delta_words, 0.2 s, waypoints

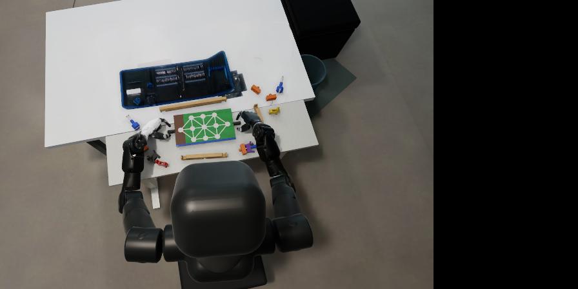R 91 1140 479, -64 76 0, -4 -3 100, 39, tips -33 82 168, -36 143 179, -33 94 115, -52 95 113, -70 99 108. L -232 1132 442, 71 71 2, -9 6 99, 39, tips 3 85 165, 5 146 178, 14 99 112, 32 102 111, 50 107 111. Camera 1151, -1 95 31, 100 1 0

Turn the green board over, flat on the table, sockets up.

R left 4 down 5 away 2 tipaway 1 close 13t500502500i500497500 L right 5 down 10 near 1 cw 1 close 13t500502500i500497499
